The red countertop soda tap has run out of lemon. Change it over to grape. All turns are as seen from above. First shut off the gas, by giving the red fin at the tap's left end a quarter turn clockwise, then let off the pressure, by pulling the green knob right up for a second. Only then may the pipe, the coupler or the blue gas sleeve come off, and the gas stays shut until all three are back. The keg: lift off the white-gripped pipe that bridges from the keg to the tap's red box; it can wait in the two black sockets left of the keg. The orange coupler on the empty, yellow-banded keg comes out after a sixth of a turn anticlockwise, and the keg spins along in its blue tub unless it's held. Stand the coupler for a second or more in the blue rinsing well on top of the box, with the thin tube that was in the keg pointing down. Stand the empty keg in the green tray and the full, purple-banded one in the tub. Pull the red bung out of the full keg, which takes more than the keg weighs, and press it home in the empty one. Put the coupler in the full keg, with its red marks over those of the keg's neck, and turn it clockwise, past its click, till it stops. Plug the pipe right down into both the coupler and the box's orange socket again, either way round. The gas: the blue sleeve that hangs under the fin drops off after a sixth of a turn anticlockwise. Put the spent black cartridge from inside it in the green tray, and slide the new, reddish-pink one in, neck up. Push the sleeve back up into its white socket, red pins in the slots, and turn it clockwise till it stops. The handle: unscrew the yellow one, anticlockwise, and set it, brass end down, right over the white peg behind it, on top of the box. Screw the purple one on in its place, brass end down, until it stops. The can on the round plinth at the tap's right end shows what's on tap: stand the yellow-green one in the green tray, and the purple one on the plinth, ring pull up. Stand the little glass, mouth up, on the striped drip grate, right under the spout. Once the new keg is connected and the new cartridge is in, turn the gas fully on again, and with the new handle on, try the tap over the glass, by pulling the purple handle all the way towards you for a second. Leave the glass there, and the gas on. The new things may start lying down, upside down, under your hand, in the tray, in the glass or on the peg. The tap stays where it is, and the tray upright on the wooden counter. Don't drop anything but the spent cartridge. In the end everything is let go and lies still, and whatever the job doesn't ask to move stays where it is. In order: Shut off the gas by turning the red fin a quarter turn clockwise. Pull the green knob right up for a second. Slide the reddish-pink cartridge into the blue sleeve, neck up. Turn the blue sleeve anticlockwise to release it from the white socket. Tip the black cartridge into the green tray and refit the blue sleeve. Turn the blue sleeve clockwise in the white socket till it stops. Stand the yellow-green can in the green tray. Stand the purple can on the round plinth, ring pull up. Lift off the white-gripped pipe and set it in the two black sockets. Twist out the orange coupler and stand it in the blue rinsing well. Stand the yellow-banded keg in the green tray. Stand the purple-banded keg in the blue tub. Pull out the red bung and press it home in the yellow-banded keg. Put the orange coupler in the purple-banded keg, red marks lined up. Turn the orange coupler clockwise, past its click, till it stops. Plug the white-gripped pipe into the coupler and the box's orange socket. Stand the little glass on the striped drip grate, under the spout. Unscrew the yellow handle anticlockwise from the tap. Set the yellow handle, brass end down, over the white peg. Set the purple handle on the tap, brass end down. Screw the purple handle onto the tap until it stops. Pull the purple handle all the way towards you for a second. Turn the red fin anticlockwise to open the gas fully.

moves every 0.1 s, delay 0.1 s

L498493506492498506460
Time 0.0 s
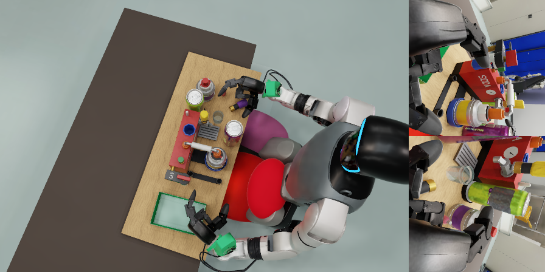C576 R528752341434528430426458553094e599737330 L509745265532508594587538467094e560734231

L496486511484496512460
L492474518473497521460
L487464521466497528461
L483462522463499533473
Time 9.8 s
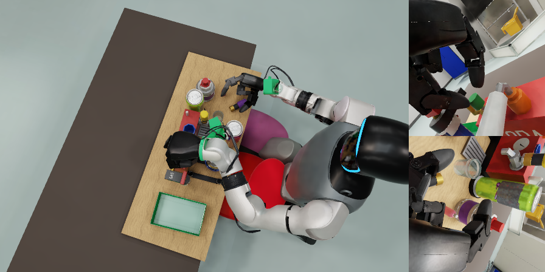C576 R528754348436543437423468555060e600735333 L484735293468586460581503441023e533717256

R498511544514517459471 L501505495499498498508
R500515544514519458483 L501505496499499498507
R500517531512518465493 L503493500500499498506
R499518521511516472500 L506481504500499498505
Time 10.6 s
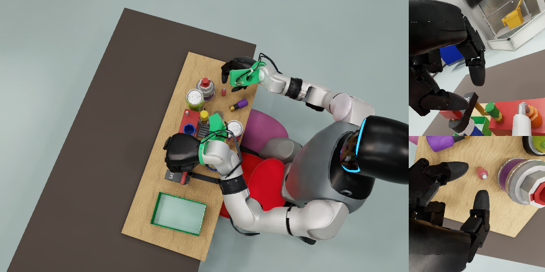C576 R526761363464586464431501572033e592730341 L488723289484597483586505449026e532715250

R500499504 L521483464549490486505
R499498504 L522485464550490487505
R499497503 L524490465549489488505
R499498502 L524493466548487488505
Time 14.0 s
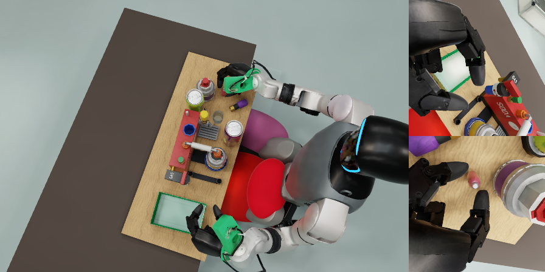C576 R522768362463587467433499574033e587732338 L506728257504551586600500495027e560736236

R499501498
R499501498
R499501498
R499501498
hold
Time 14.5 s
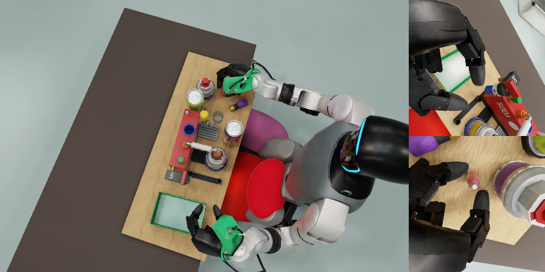C576 R522769361463587467432499574033e587732338 L506728257504551586600500495027e560736236

hold
hold
hold
R500500499499499500469 L491506502498502501514
R501500498499499500469 L483513504496505501514
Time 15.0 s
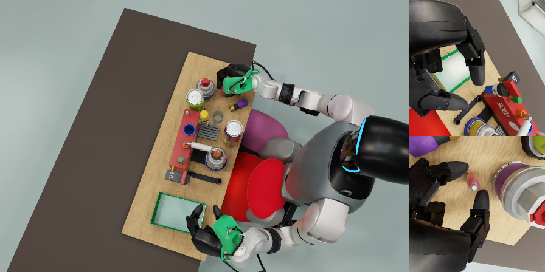C576 R522769361464587467432499573019e587732338 L504729257504552585600500495030e558735237

R500500498499499500481 L470519512495508504511
R500500499499500500488 L461523518494510506508
R501500500499500500488 L462528527494510504507
R501500500499500500488 L467532532494511501506
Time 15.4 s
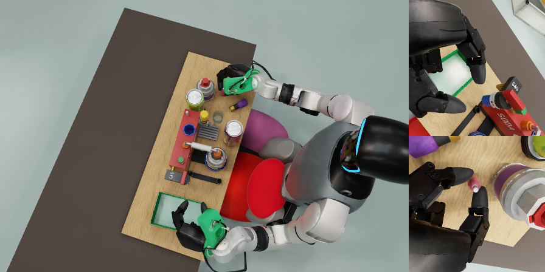C576 R522769361464587466432500573016e587731338 L493736262509558581599504486035e554734238

R501493500 L479529533496510498505
R501485500501501500490 L487525531497509496505
R501487500 L496518526498505498505
R501494501 L500514523499503499505
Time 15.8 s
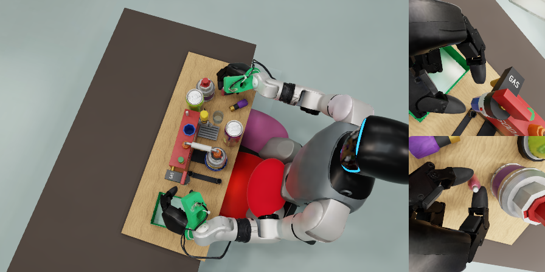C576 R522765360463586466432500573016e587731338 L487746272519560578597499477036e548732242

R501499502 L503511520500502501505
R502500502 L503510519
R502500502 L501505513
R501500502 L500501507
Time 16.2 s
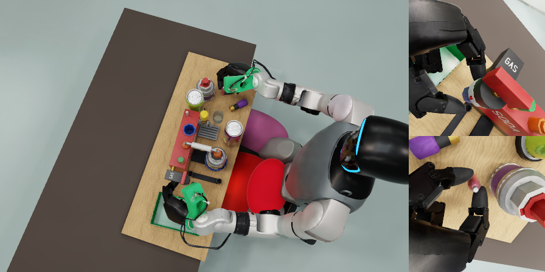C576 R522765360463587466432500573016e588731338 L489750278520560577597499476036e549732245

L499498504
L500497504
L499497503
L499497503
L499497503
L499497502
L499498501
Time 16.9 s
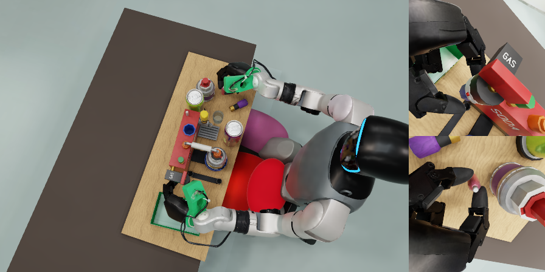C576 R522765360463587467432499573016e588731338 L489750278520560577597500476036e549733245

L500498501
hold
hold
hold
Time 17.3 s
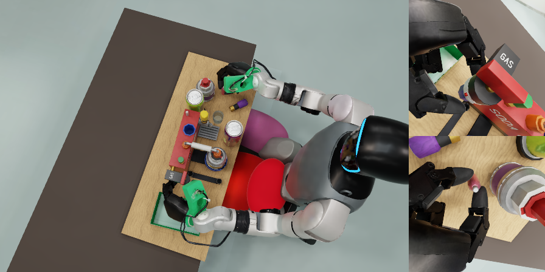C576 R522765361463587467432499573016e588731338 L488750278520560577597500475036e549732245

hold
L500500501499500500461
L500499501499500500461
L500499501499500500476
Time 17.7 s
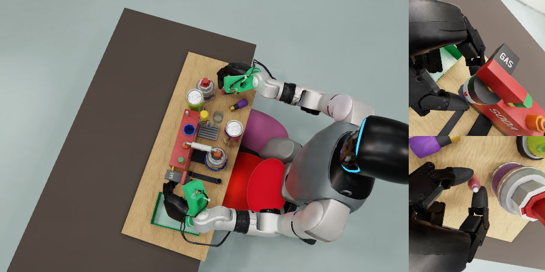C576 R522765361463587467432499573016e588731338 L489750279520561577597500475024e549732246

L500499501500500500480
L500499501500500500480
L500499501500501500480
L500499501500494500490
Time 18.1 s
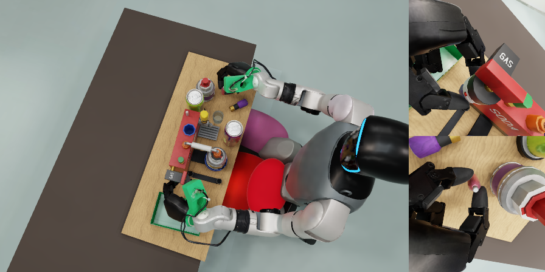C576 R522765361464587467432499573016e588731338 L489750279520561577597499476024e550733246

L501500501500488500490
L500499500500479501490
L500499500500473501490
Re500500500 L500499500499481501490e513505513
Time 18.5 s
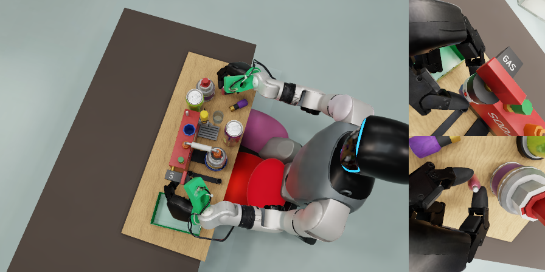C576 R522765361463587467432499573016e588731338 L489750279502561579600499497024e553734249

Re500500500 L500499500499491500490e504502501
Re500500500 Le499500493
L501500501500486500490
Re500500500 L501500501500487501490e508502509
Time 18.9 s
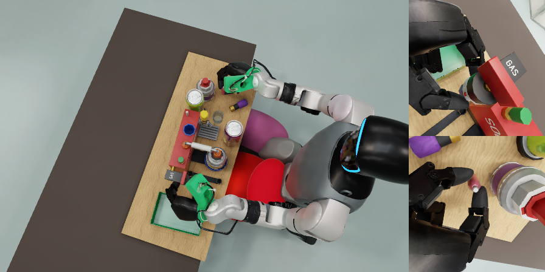C576 R522765361463587467432499573016e588731338 L489750279493561579600499509024e555735251

Re500500500 L500499499499491501490e504501503
Re500500500 Le499500494
Re500500500 Le499500492
Re500500500 Le499500492
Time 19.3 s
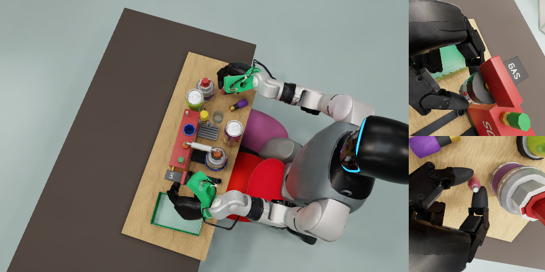C576 R522765361463587467432499573016e588731338 L488750278487562577599499517024e556736252

Re500500500 Le499500492
L501500501500487500490
Re500500500 L501500501500487500490e506501509
Re500500500 L500500499500491500490e503501503
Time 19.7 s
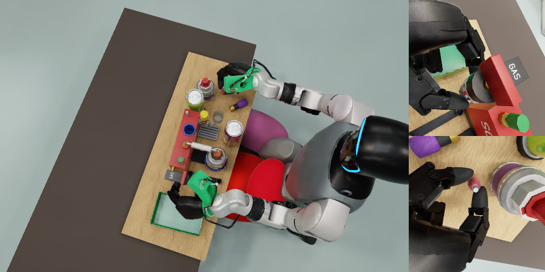C576 R522765361463587467432499573016e588731338 L489750279479561576596499527024e557736251

Re500500500 Le498500493
Re500500500 Le498500492
Re500500500 Le498500492
Re500500500 Le498500492
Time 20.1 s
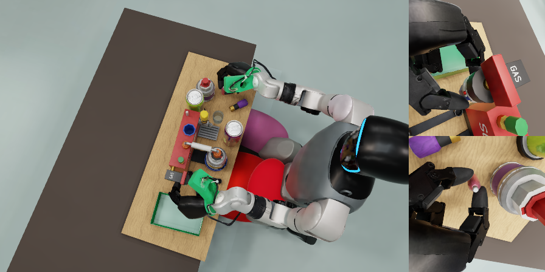C576 R522765361463587467432499573016e588731338 L489750279478562576596499529024e557736251

Re500500500 Le497499491
L501500500500487500490
Re500500500 L501500500500487500490e505501511
Re500500500 L500500499499491500490e502500505
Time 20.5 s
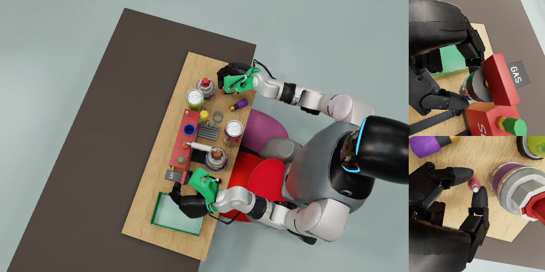C576 R522765361463587467432499573016e588731338 L489750279470561573592499539024e557736251

Re500500500 Le497500495
Re500500500 Le497499493
Re500500500 Le497499493
Re500500500 Le497499492
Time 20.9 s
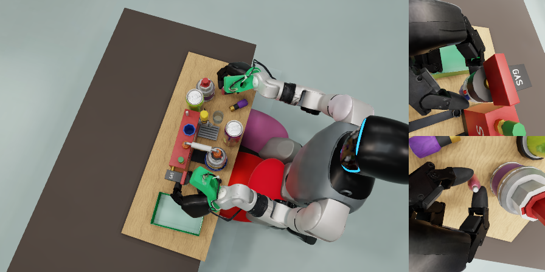C576 R522765361463587467432499573016e588731338 L489750278469562572592500540024e557736251

Re500500500 Le497499492
Re500500500 Le497499493
L501500501500487500490
Re500500500 L501500500500487500490e504501514
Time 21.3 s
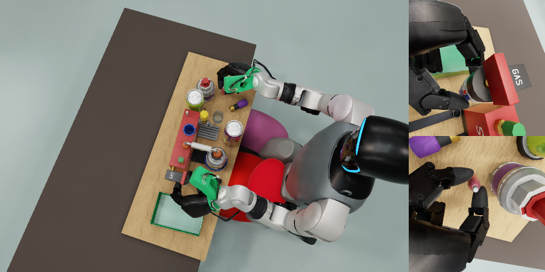C576 R522765361463587467432499573016e588731338 L489750279464562569589500546024e557736251

Re500500500 L500500498500491500490e502500506
Re500500500 Le497500494
Re500500500 Le497499493
Re500500500 Le497499493
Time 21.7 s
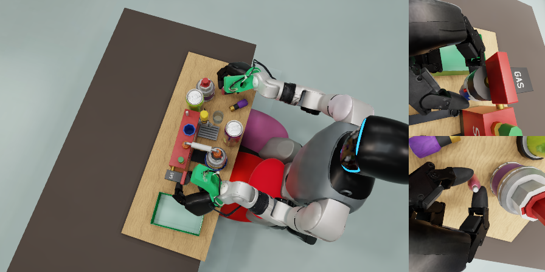C576 R522765361463587467432499573016e588731338 L489750279461562568587500550024e557736253

Re500500500 Le497499493
hold
hold
hold
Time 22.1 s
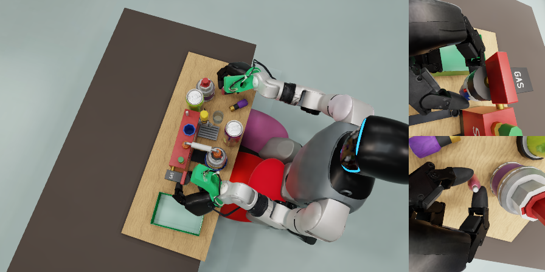C576 R522765361463587467432499573016e588731338 L489750279461562568587500550024e556736251

hold
hold
hold
hold
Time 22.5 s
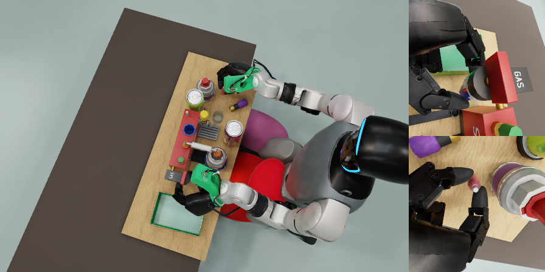C576 R522765361463587467432499573016e588731338 L489750279461562568587500550024e556736251

L499503499
L499506499
L499509499
L500500500
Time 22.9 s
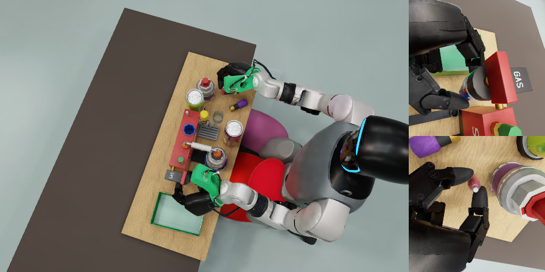C576 R522765361463587467432499573016e588731338 L488750279460561568587501550024e556736251

L500500500500500500490
hold
hold
hold
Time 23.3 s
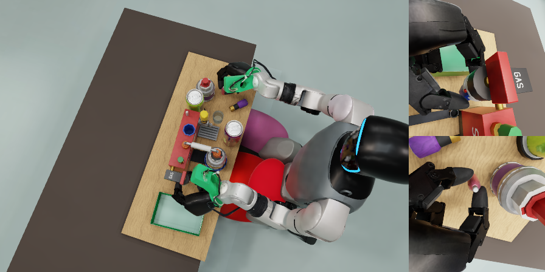C576 R522765361463587467432499573016e588731338 L488750279460562568587501550024e556736251

L501504500
L502507500
L502509500500500498490
L502510500
